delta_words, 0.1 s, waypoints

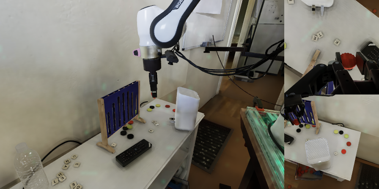R 58 292 653, 10 99 2, -6 2 -100, 31. Camera 515, 0 42 91, 100 0 0

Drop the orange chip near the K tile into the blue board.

R left 31 up 45 away 7 cw 11 tipleft 13 close 30
